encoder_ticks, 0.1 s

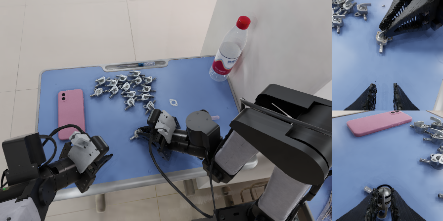R joints 33 110 16 71 -25 -10, 264 25 28, 47 80 -37, 86 -51 0, 15. L joints 8 61 14 -13 49 52, 209 125 54, 41 -72 -56, -86 -50 1, 20. Camera 32 56 634, 43 -16 -89, -18 -98 9
2426,3297,2226,2853,1766,1940,15,2134,2747,2210,1900,2610,2644,20

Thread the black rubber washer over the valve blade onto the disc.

2430,3302,2226,2857,1767,1942,12,2134,2747,2210,1900,2610,2644,20
